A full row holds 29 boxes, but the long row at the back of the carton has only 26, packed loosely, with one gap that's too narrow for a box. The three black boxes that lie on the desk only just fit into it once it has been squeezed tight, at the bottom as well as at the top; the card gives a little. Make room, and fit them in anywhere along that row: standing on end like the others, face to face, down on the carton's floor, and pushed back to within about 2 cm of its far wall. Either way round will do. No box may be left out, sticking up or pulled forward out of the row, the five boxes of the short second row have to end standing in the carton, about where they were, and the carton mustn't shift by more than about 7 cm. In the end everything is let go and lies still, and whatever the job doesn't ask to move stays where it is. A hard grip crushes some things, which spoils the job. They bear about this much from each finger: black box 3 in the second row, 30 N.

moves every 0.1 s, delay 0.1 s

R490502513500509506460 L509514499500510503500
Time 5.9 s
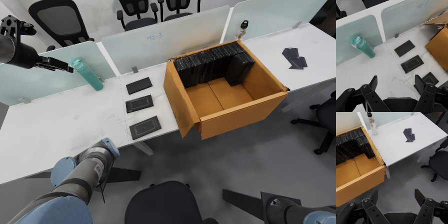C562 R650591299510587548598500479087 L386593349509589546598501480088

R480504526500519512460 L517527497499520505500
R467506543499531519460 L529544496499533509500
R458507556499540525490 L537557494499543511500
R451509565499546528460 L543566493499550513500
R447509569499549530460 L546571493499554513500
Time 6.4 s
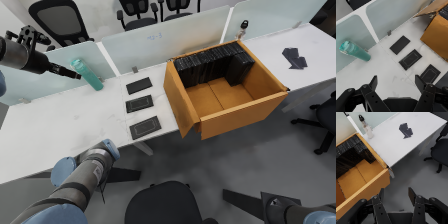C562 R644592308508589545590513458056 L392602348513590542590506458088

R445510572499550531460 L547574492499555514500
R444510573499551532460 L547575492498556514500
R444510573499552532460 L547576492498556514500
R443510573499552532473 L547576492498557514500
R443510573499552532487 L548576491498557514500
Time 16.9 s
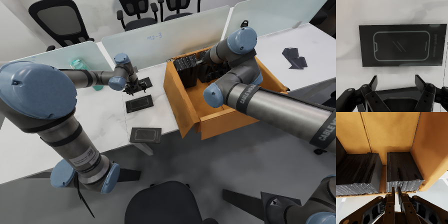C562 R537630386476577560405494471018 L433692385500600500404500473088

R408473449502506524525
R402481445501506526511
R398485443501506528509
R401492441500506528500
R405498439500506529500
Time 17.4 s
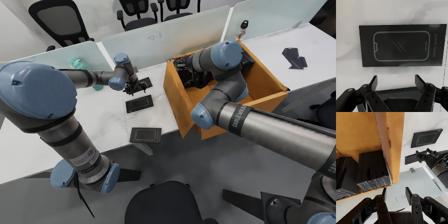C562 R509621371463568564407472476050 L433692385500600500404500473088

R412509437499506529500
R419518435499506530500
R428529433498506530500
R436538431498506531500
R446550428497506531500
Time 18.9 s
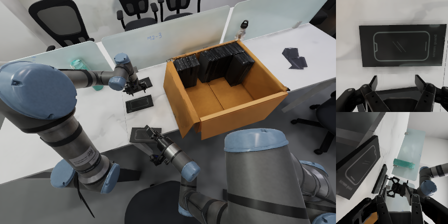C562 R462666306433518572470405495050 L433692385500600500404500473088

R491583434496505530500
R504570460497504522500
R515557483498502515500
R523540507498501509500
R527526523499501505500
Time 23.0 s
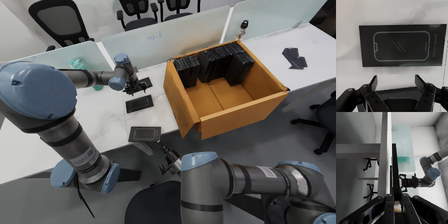C562 R469687301434501575498400500013 L433692385500600500404500473088

R521401531502496482490
R524394535502496480490
R527391538502496478490
R528389539503496478490
R530388540503496477490
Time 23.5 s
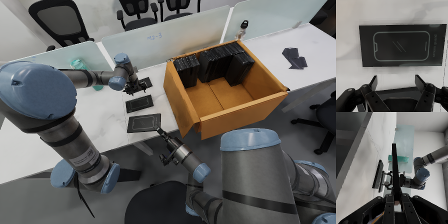C562 R474658310432512573480402497013 L433692385500600500404500473088

R530388540503496477490 L500507500
R531387540503496477490 L501514500500502500500
R533389541503495476490 L502518498
R536390542503495475490 L502520495
R542399544503494473490 L504515487
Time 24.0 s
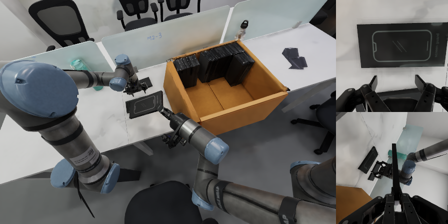C562 R482625322434526570457410493013 L433694385500600500403500474088

R547407545504493471490 L506510479
R555421546505492469490 L510506467500503500500
R560433548505490467490 L513502457500504500500
R568449549506489465490 L516500443500506500500
R574462551507488464490 L518499431500507500500
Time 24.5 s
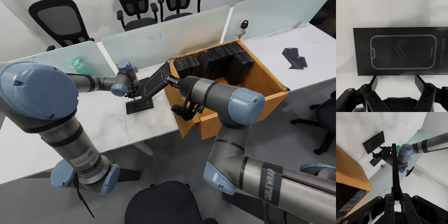C562 R496599336439542567433428485013 L436697377500600500403500476088

R583479553507486461490 L519499418500506500500
R590491555508485459490 L519499408500504500500
R597502557508484457490 L520499404500507500500
R602509558509483455490 L522499403500510500500
R597511555508484458490 L522499409500518500500
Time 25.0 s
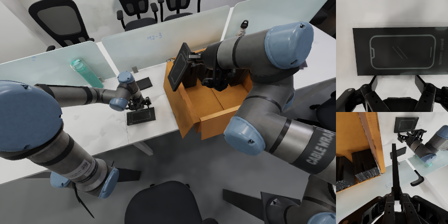C562 R520593353451560564413462469013 L441697353500600499402500482088

R591512552508485460490 L522500414500525500500
R567511538505489471490 L518500424500529500500
R545507525503492481490 L514500431500530500500
R526504514502496489490 L509500440500528500500
R513502507501498495490 L506500448501525500500
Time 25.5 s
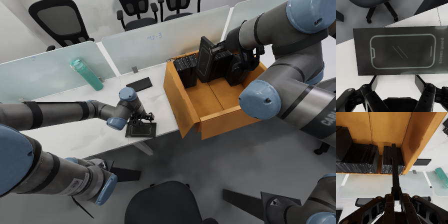C562 R543596367466570563411497455013 L448697329500600499400500507088

R506501503 L505491467501518500500
R503501502 L504483484501512500500
L504472497500506500500
L503463504500503500500
L503468507
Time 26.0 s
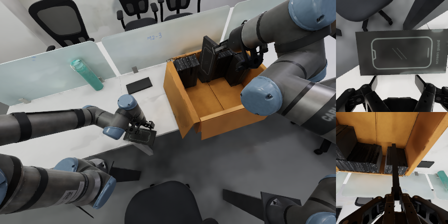C562 R546597368468571563411500454013 L449694319500600500403500524088

L502476505
L501486503
L501492502
L500496501
L500497501
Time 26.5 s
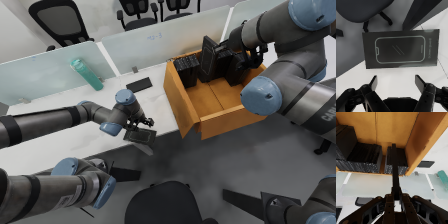C562 R546597368468571563411500454013 L450688321500600500403500525088

hold
hold
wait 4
R509503515500505499490 L496501519500497500500
R518506531500511498490 L492501537500494500500
R522512547501515498490 L487501561500490500500
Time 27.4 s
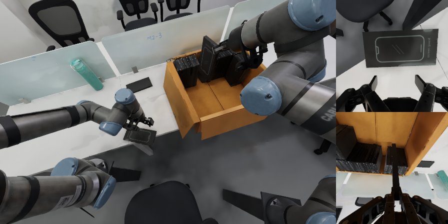C562 R546597369468571563411500455013 L449687322500600500403500524088

R525517559501517498490 L483501578500487500500
R515525563501512498490 L480501589500485500500
R505530564501507499490 L478501595500484500500
R496536562 L477501598500483500500
R491540560500500500490 L477501600500483500500
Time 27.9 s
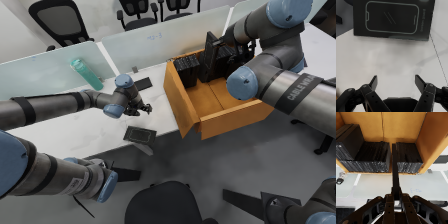C562 R551603385478571567406502467013 L445687345500600500401500512088

R489546554 L477501600500483500500
R489550549500498499490 L477501600499483500500
R490556541 L477501600499483500500
R492561535501499498490 L476501600499483500500
R494565529501500497490 L476501600500483500500
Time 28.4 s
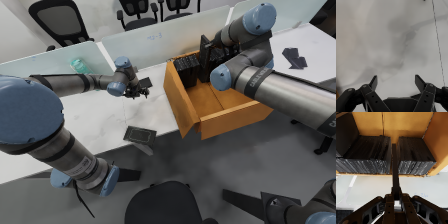C562 R548617400478571567406503466013 L438687375500600500400500494088

R496568525501500497490 L476501600500482500500
R498566518 L477502600500482500500
R500565512 L477502600500482500500
R502558508 L478502599500483500500
R503552505 L478503597500483500500
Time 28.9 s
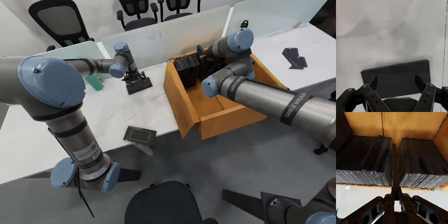C562 R546636407480571568406506466013 L431687405500600500403500476088

R504544503500500501490 L482512577500487500500
R505538502500500502490 L486521557500490500500
R504527501 L491521535499494500500
R503518501 L495517519499497500500
R502511501 L498511509
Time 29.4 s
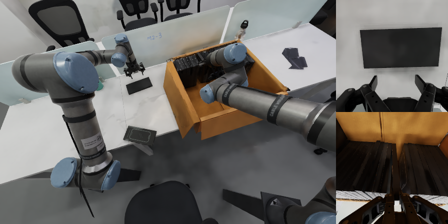C562 R547649408479571568406505466013 L426690426500600500407500464088

R501506501 L499506504
R501503501 L500504501
R501502500 L500502500
hold
hold
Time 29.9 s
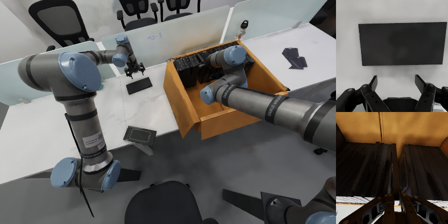C562 R547650408479570568406504466013 L425692428500600499407500463088

hold
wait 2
R500500500500500500514
R500499500500500500506
R500490500500500500506
R500480500500500500506
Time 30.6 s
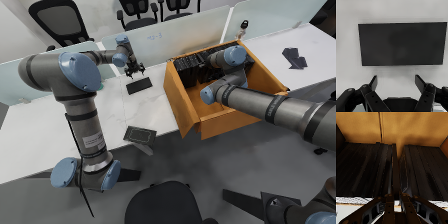C562 R547651408479571568406504466014 L425692428500600499407500463088

R499468499
R499457499
R495445489
R491436480
R478433467499501503531
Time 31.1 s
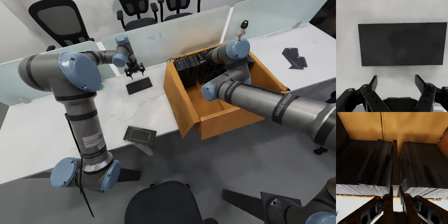C562 R547642407479571567406504466018 L425692428500600499407500463088

R466433457499501506531
R445444446498503512531
R428457437497505517531
R414469432496506522520
R405478430495507525506
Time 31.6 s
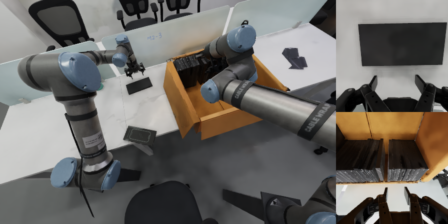C562 R535625394475570567405496468047 L425692428500600499407500463088

R400483429495507526500
R398486429495508527500
R400492428495508528500
R403496427495508528500
R410505425496508529500
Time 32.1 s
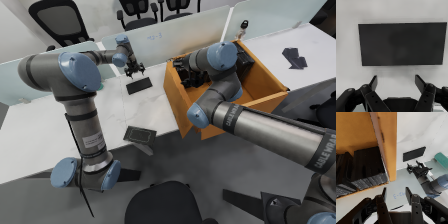C562 R506621373462565566408469477050 L425692428500600499407500463088

R416512424496507529500
R425523422497507530500
R432533420497508530500
R442544418497508531500
R450552417497508531500
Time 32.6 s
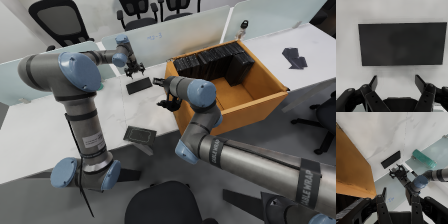C562 R481625351449554567420442486050 L425692428500600499407500463088

R459563415498508532500
R465570414498508532500
R470576413499508533500
R474579412499509533500
R476581412499509533500
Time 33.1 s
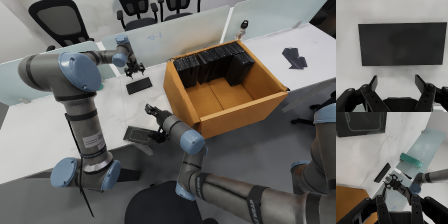C562 R468644326440537571442419493050 L425692428500600499407500463088

R478582411499509533500
R478583411499509533500
R479584411499508533500
R480584415499508533500
R481585419498508533500
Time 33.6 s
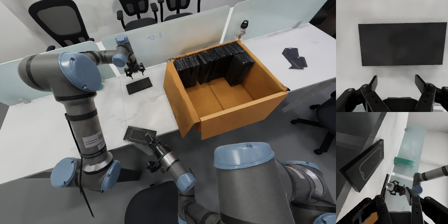C562 R461669300438516577472404498050 L425692428500600499407500463088

R488575444498507527500
R494565468498505521500
R502549498499503513500
R507534520500502507500
R510521534500501504500
